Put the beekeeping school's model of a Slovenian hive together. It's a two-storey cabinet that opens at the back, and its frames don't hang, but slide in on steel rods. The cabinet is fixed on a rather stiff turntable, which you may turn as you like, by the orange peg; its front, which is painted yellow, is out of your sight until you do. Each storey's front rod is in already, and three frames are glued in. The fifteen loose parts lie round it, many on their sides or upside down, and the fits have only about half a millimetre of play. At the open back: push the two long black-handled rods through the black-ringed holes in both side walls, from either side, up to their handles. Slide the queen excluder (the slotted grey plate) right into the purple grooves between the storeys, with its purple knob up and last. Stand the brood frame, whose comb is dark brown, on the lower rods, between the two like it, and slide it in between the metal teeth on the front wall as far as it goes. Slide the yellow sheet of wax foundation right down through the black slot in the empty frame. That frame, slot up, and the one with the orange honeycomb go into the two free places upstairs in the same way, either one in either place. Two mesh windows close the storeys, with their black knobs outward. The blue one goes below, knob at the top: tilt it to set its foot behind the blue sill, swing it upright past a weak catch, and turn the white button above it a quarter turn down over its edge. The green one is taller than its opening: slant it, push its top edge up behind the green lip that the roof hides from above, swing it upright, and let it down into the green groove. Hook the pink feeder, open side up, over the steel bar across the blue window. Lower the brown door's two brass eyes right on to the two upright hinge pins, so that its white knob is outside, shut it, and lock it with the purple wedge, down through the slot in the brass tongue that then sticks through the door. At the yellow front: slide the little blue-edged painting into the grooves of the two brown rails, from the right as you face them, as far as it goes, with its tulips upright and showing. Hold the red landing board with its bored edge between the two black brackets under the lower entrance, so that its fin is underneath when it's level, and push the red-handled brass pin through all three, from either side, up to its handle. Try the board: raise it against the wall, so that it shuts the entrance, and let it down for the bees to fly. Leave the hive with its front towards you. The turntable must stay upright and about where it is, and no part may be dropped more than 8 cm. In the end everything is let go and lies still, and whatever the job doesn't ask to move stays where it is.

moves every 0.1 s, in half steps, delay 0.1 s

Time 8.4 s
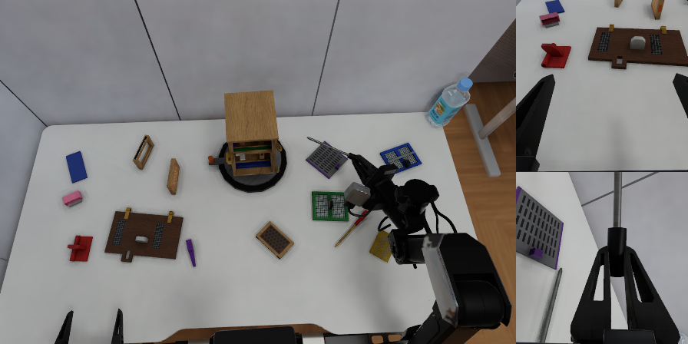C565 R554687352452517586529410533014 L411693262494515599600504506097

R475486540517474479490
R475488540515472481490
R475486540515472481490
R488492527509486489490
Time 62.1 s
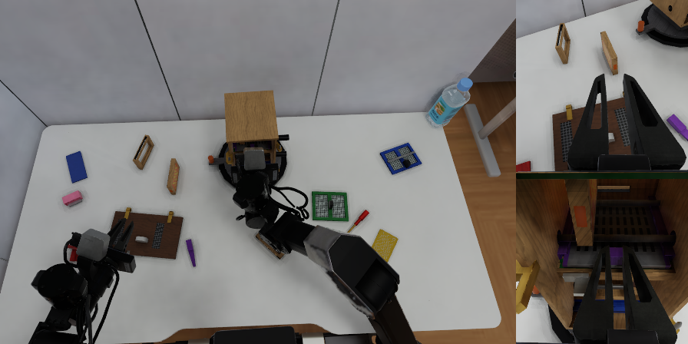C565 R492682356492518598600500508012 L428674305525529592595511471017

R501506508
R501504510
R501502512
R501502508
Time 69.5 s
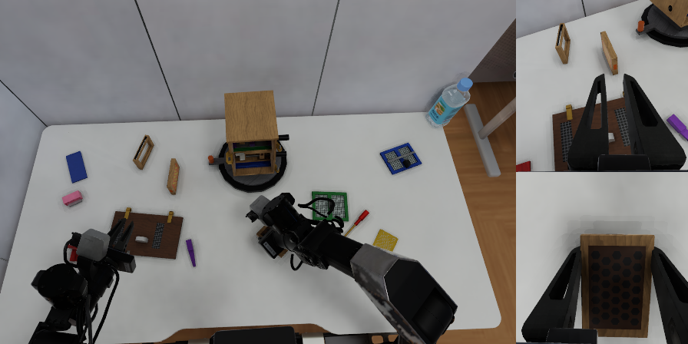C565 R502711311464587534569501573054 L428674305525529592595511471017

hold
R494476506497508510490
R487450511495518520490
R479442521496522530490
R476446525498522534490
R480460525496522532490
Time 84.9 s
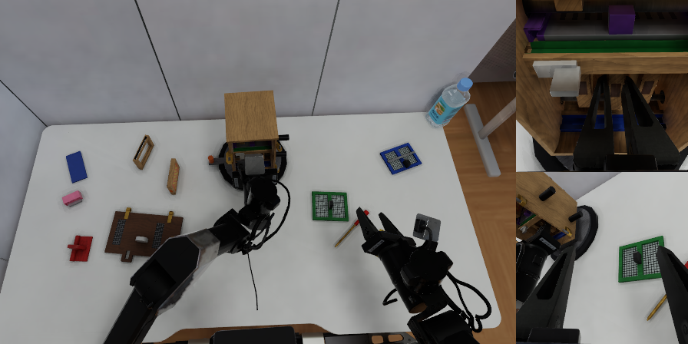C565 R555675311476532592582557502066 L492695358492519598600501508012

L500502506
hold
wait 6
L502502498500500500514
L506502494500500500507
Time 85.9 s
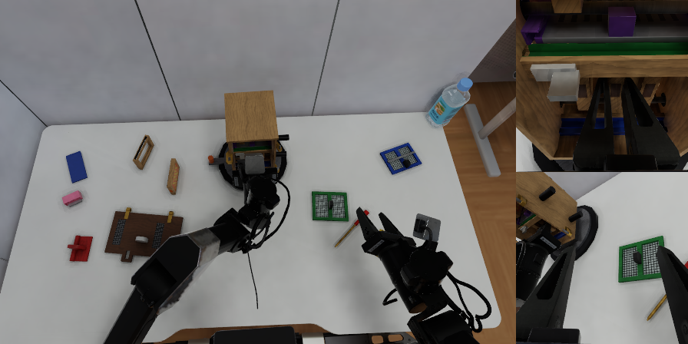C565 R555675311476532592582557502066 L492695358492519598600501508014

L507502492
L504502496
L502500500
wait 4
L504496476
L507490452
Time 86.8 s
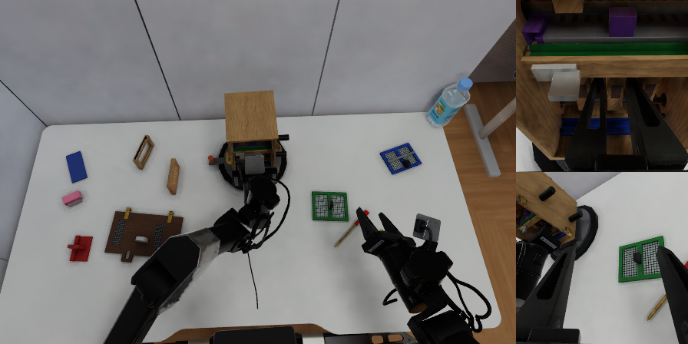C565 R555675311476532592582557502066 L492696357492519598600501508018

L504482432500504498500
L495470426500504496500
L461466447500504498517
L438466470500506498517
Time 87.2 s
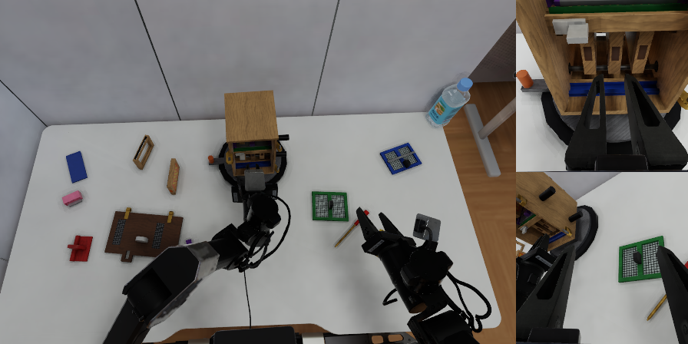C565 R555675311476532592582557502066 L491695345495520598600502505026

L421468483498504498509
L442474492
L447472489500504498500
L441476484500508498500
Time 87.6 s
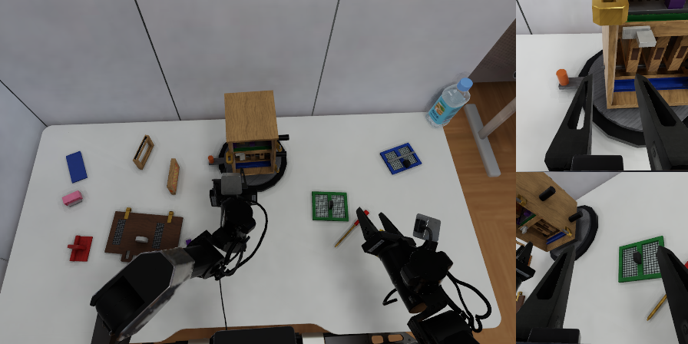C565 R555675311476532592582557502066 L481691343499522598600501501035

L421478483498504500500
L419472485498504498500
L419472485498506498500
L419474485500506500500
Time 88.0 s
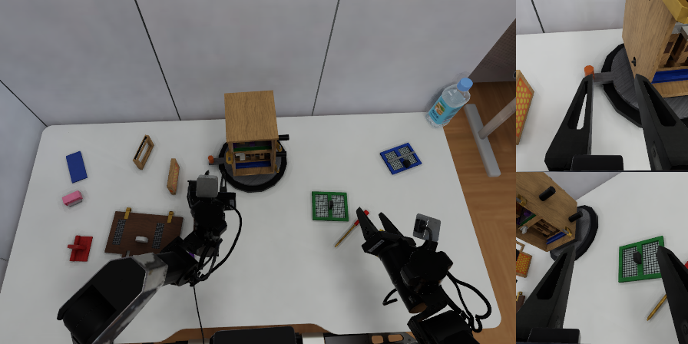C565 R555675311476532592582557502066 L467690340504525597600502495035

L416480491500504500500
L418488495498506498500
L418494497498506498500
L418502503498504500500
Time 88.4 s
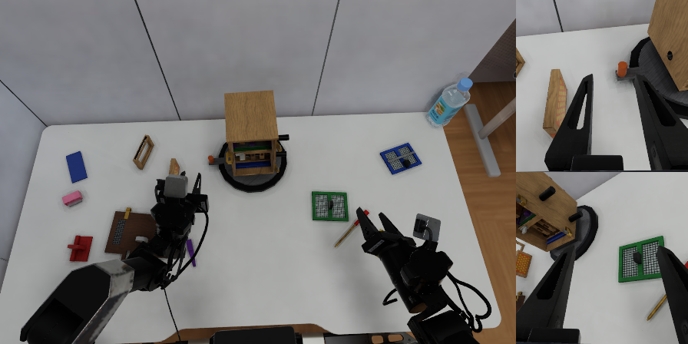C565 R555675311476532592582557502066 L453689339510527596599501489035

L419512509498504500500
L421518513496504500500
L423526517496504502500
L426532523496504502500
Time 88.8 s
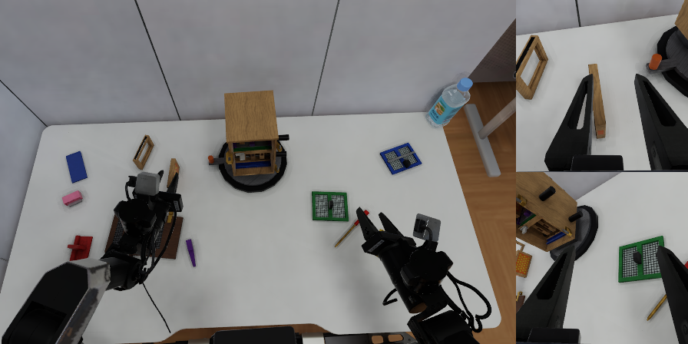C565 R555675311476532592582557502066 L439691341516528595599501483035

L428540523496502500500
L430544526494502500500
L432544526494504502500
L436540526494504502500
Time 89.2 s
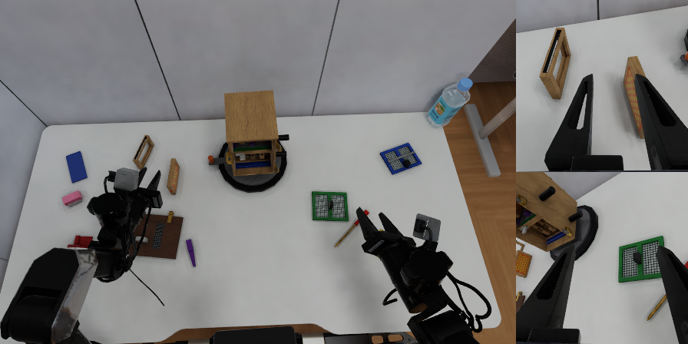C565 R555675311476532592582557502066 L425698346521531593597501478035

L455526519
L463522516498500500500
L471520514498504500500
L467520514
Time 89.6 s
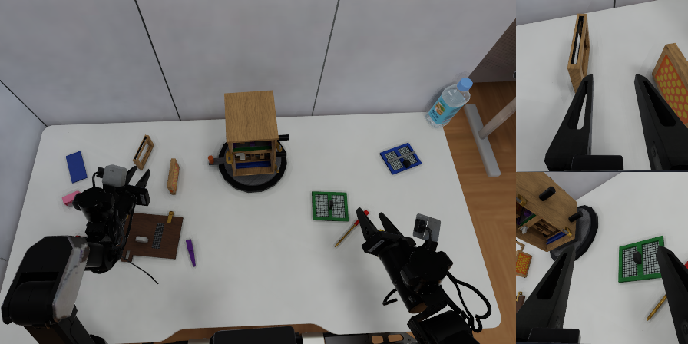C565 R555675311476532592582557502067 L420702349523532592597500476035

L471518510498502500500
L479516509
L481512509
L486510507498500500500
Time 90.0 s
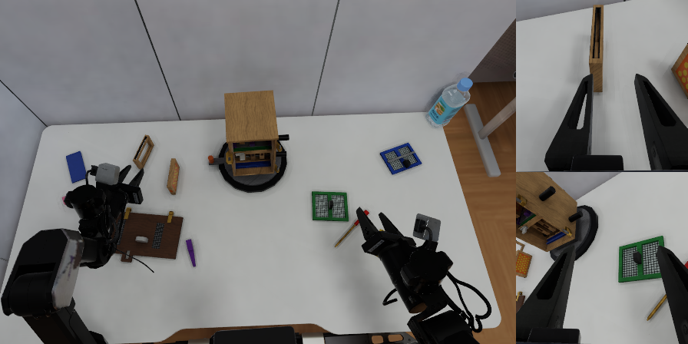C565 R555675311476532592582557502067 L415705350524533591597500475035

L486508505
L486508505498502502500
L486508505
L490504503
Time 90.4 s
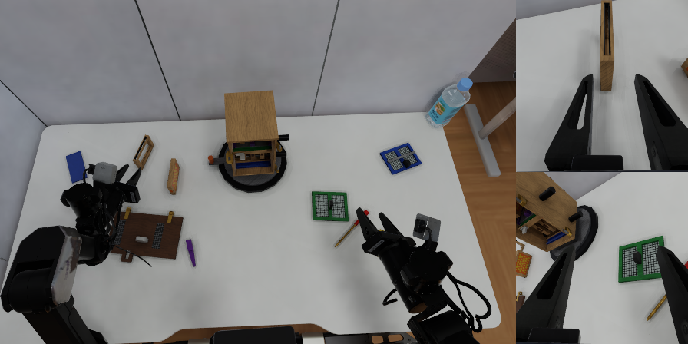C565 R555675311476532592582557502067 L413706352524534591596501474035

L496502502
hold
hold
L507512510500502498493
L515522523500506498493
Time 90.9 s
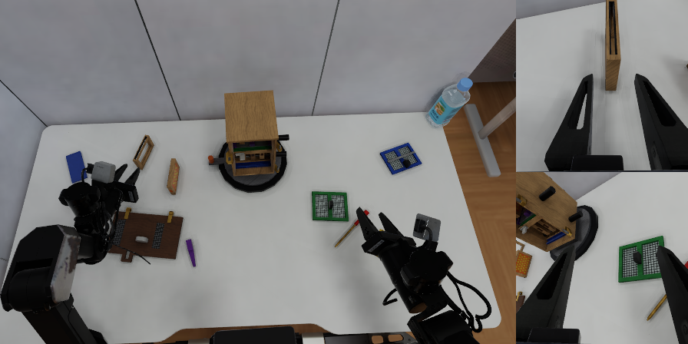C565 R555675311476532592582557502067 L412706352524534591596501474032

L514528527
L513526523
L509520519
L509518519
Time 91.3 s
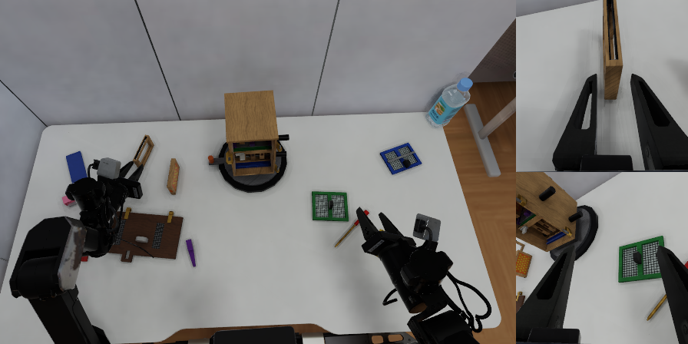C565 R555675311476532592582557502067 L415711357527534590596500471029

L505510512500500500471
L504506504500498500471
L502500500500498498486
L504500500500500498489
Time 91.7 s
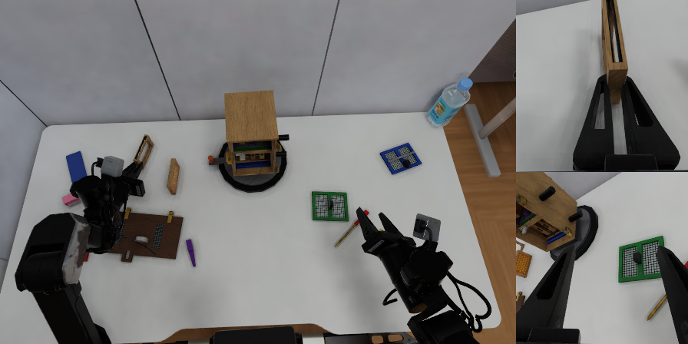C565 R555675311476532592582557502067 L415712358526534590596500472012

L502500500500500500489
L502500500500500500489
L502490498
L500482498
L494470498
L488458497
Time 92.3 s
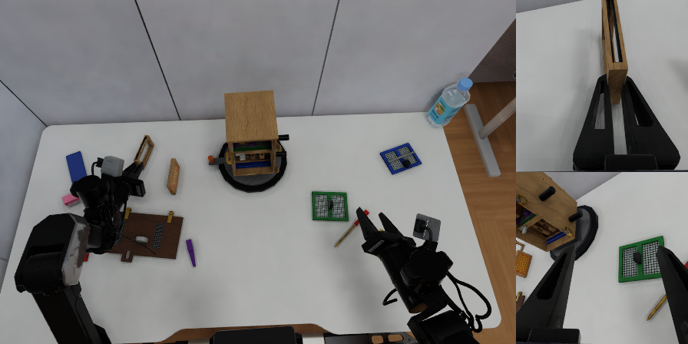C565 R555675311476532592582557502067 L415711358527536589596499472012

L492462499
L492476499
L496490500
L496496500
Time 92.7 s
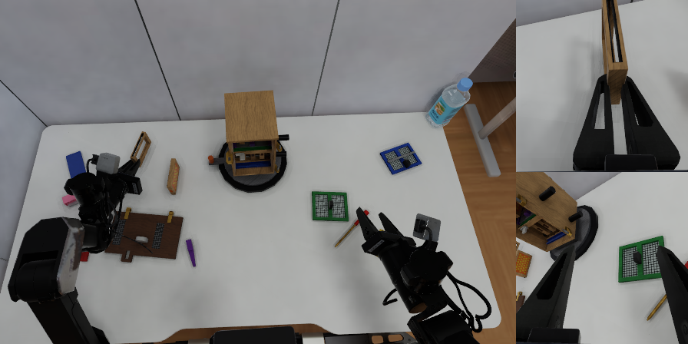C565 R555675311476532592582557502067 L414707358527535590596499472012

L496496500
L496494500
L498496500
L500496500
hold
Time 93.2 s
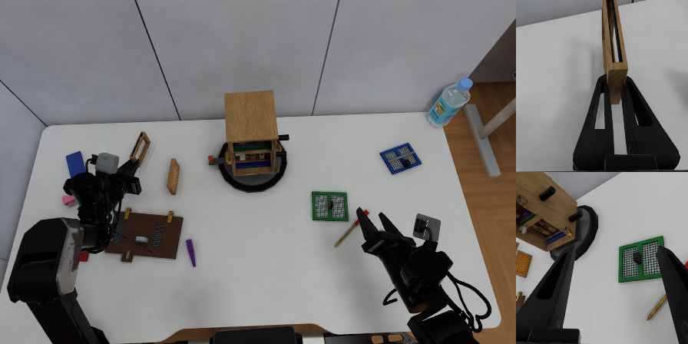C565 R555675311476532592582557502067 L414706357527534590596500472012

hold
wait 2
R502506498497492492527 L517480487
R506512498491484485527 L536460474498500498490
R512512501489486485515 L546446471
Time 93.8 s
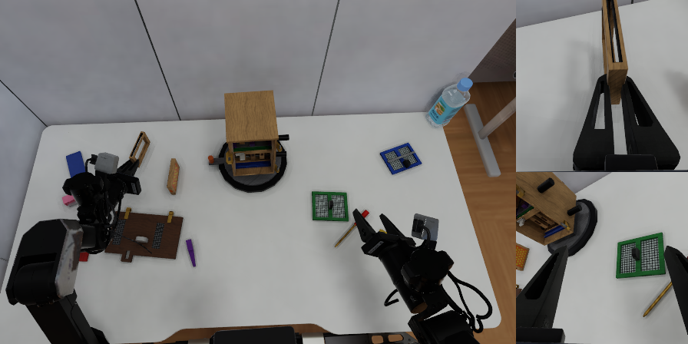C565 R555677310472536589585552506092 L416704356526535590596499472012

R514510503491490487500 L552446465500504498490
R512514501489488485500 L555454459498504498490
R512516501489486485500 L559458456498502496490
R508508503493492491500 L542468469
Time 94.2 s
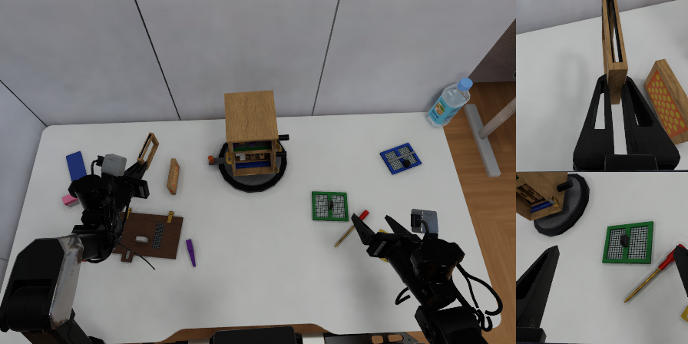C565 R557679309467545583589543512093 L426695349528536589596497471012

R510510503493492491500 L542468469498504498490
R506514498491486487500 L548468463
R512516501489488485500 L561460458498502496490
R508508503493492491500 L544468469
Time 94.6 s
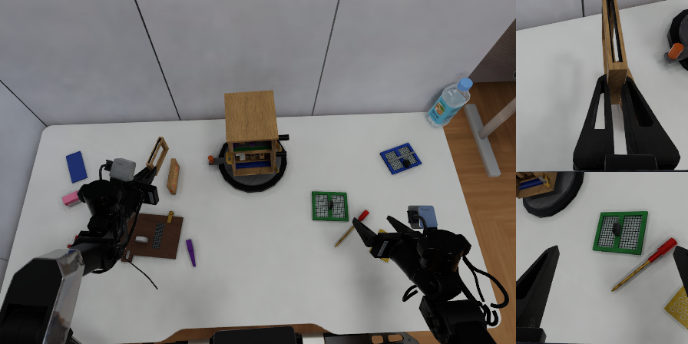C565 R558682309464553577592536517093 L434690343529537588595495471012

R508508503493492491500 L542472467500504498490
R508514501491486487500 L547474461496502498490
R510516501487486487500 L561468454498504496490
R508510503491492491500 L544472469
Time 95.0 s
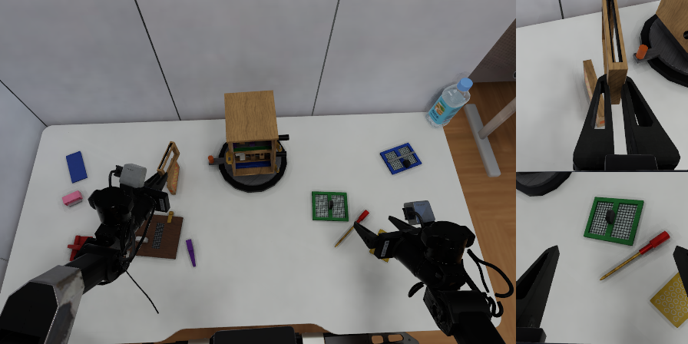C565 R560684309462560570592530524093 L443685336531538587595493470012

R506508502493490491500 L546476467500504496490
R506514498491486487500 L551484459496502496490
R510516501489486485500 L565478452496504496490
R506510500493490491500 L546482467
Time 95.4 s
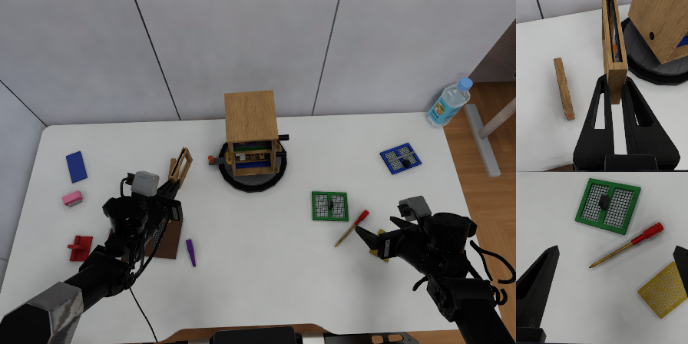C565 R561687308462568563592523531093 L452682330532539586595491469012

R506510502493492491500 L546486465498504498490
R508514501489486487500 L553488461498502496490
R510516501487484485500 L567486452498506496490
R508510503491492491500 L546490467
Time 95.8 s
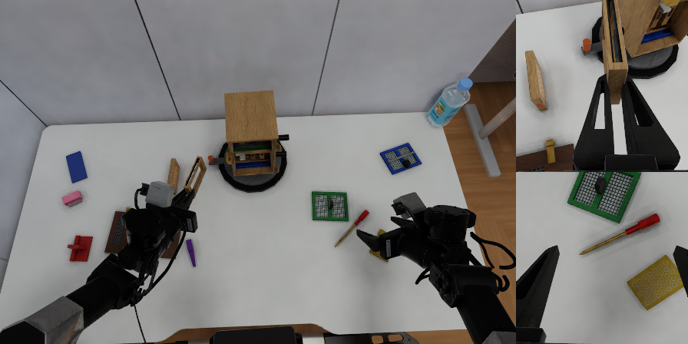C565 R562689308462574555591518538093 L461679323534540585594489468012

R506510500493492491500 L546492465498504496490
R508514499491486487500 L553496459496502496490
R510516501489486485500 L569494450496506496490
R508512503493492491500 L548496467
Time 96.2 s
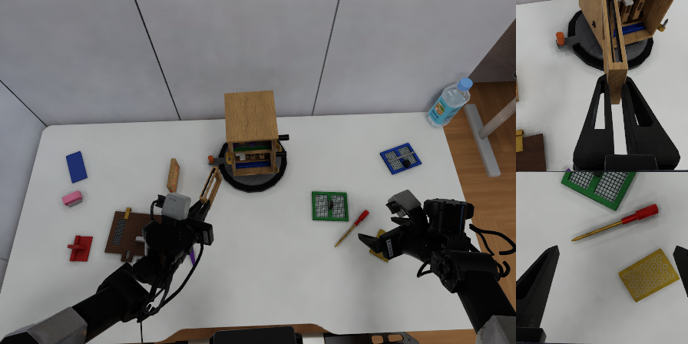C565 R564692307464580547588513545093 L471678315536540584593486467012

R506512500493490491500 L548498467
R506514498489486487500 L553500461496502498490
R506516500487484485500 L569500450494506498490
R504510502493488490500 L548504467
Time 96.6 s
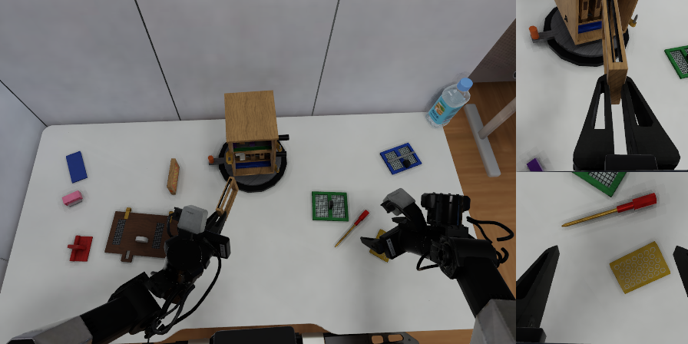C565 R565695307467586538585509553093 L481676307538541583592483465012

R506514500491486487500 L525506484
R510522497485478479500 L506506496
R510526499481474477500 L502504500
R510526499481474479500 L502504500
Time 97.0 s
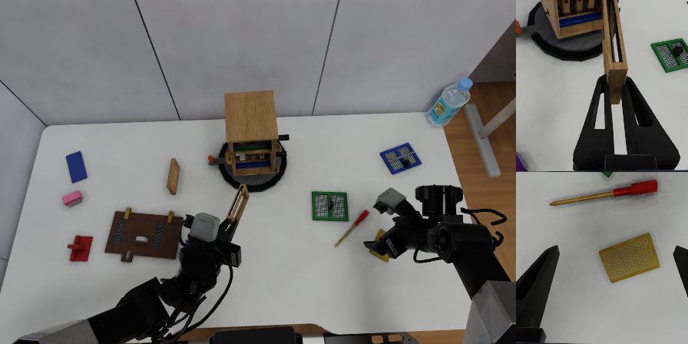C565 R567698306474593527578503563093 L483677306539541582592484465012

R510526499481476479500 L500506500
R512526499481476477500 L500506500
R510524499483476479500 L502504500
R508520499485480481500
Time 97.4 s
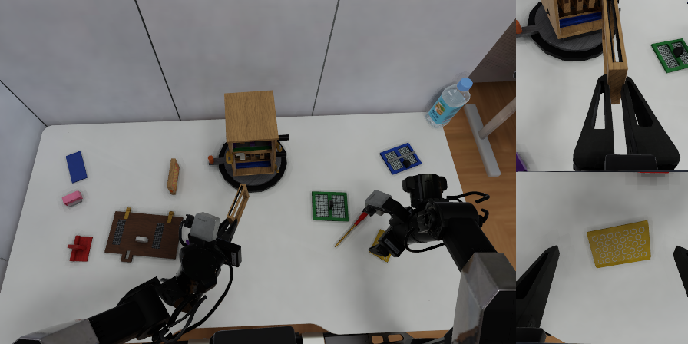C565 R570703305486598513566500575093 L483677306539541583592484465012

R506516498489484485500
R504514500491486489500
R504514498491486489500
R506514500491486487500
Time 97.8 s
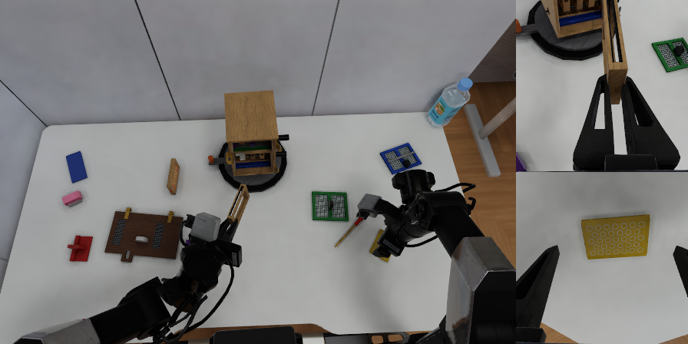C565 R572706305494600505558499582093 L483677306539541582592484465012

R506514498491486487500
R502510500494492494500
R498504500
hold
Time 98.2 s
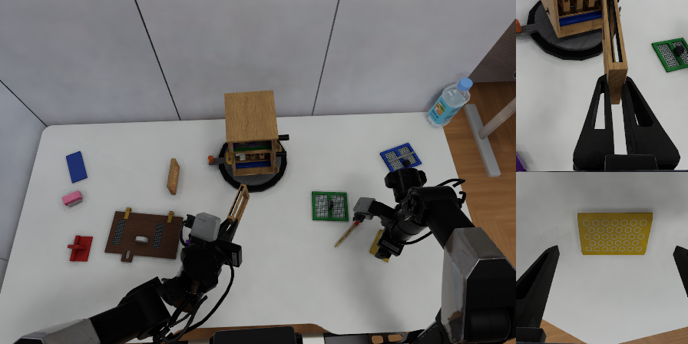C565 R573708304499600501553500585093 L483677306538541582592484465012

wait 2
R498524502500498500493
R498548502500498500493
R500540496
R500530494
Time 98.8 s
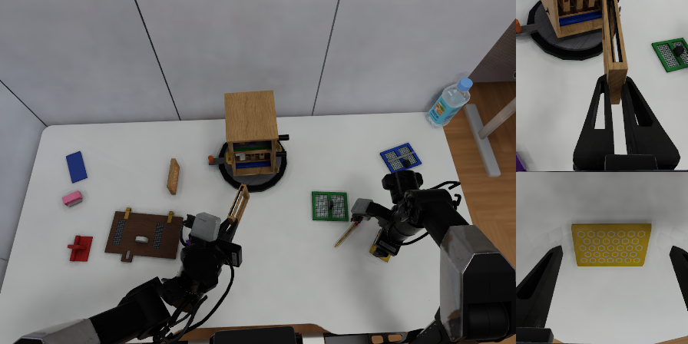C565 R572714305499600500553500585087 L483677306539541582592484465012

R500526500
R500526498
R500524496
R500514498
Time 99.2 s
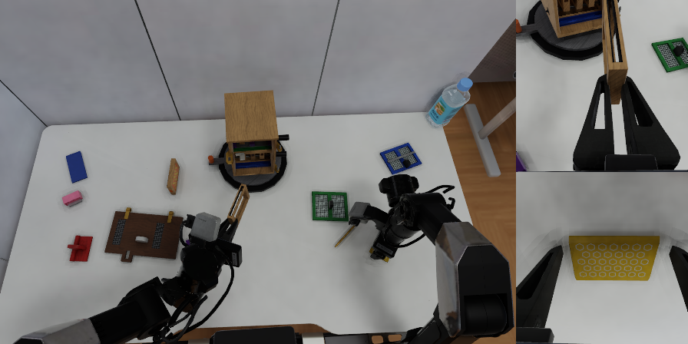C565 R572717305499600501553499585087 L483677306539541582592484465012

R500506498
R500502500500500500460
R500502500500500500460
R500502500500500500460
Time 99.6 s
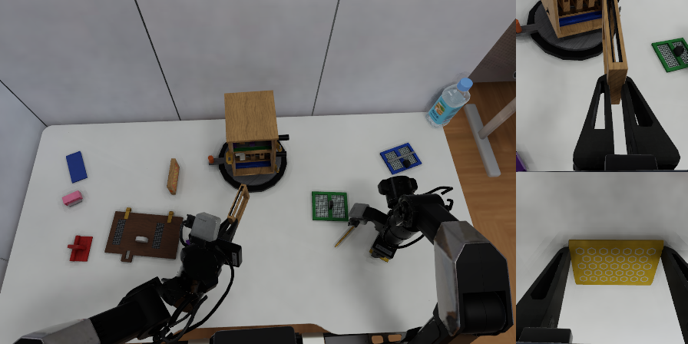C565 R572718305499600501553500585069 L483677306539541582592484465012

R500502500500500500460
R500502500500500500460
R500502500500500500460
R500492500
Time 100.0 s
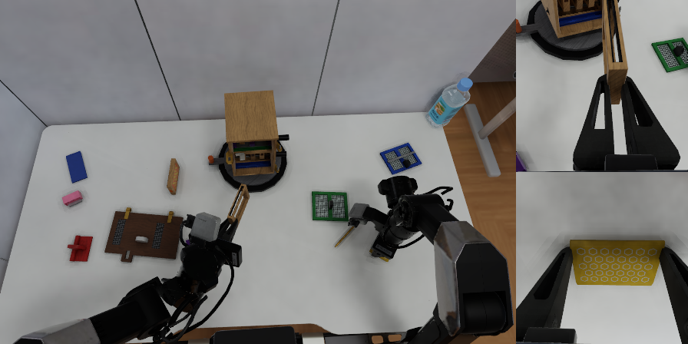C565 R572718305499600501553500585069 L483677306539541582592484465012

R500484500
R500466500
R500454502
R500464504
R500482504
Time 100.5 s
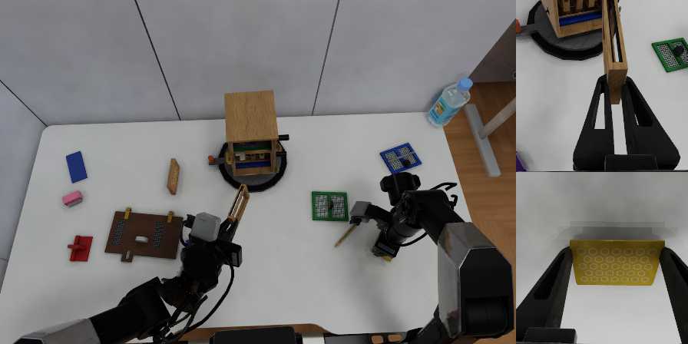C565 R572712305499600500553500585069 L483677306539541582592484465012

R500494500
hold
hold
R480474503504500506490
R460452505507498514490 L498500500
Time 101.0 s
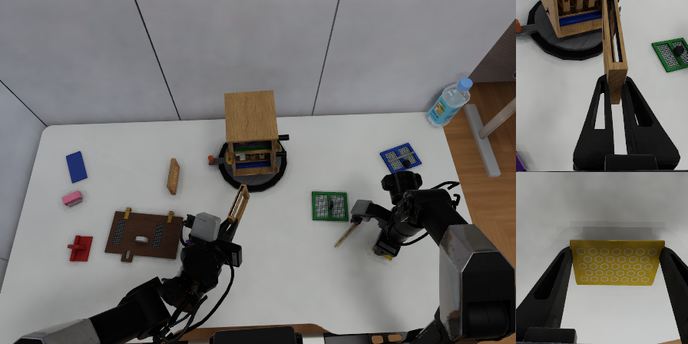C565 R571711305498600500553501585069 L483677306539541582592484465012

R457450509509498517490
R451454511511498519490
R441460510511498523490
R439462510511496523490
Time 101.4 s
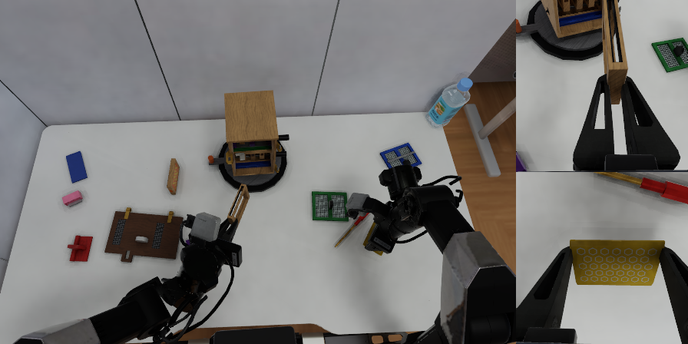C565 R560701307482598507551503586069 L483677306539541582592484465012

R439460510512496525490
R437460510512496527490
R441462510513498523490
R441460510513498523490
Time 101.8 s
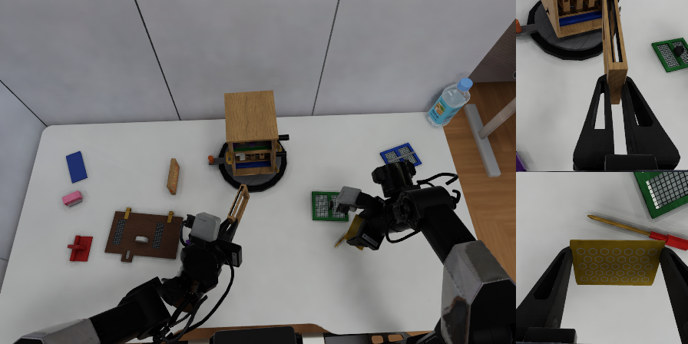C565 R549695308467594512549506587069 L483677306539541582592484465012

R435458510512496525490
R439460510513496523490
R439462508512496525490
R435460508512496527490
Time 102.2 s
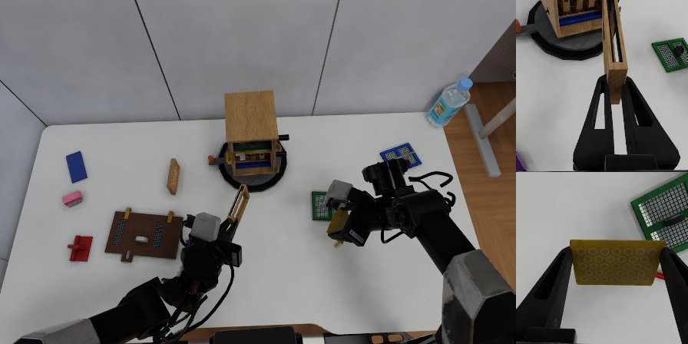C565 R537688310451585519547507588069 L483677306539541582592484465012

R441462506511496523490
R442464504511496523490
R437462506512496525490
R440464504513496523490
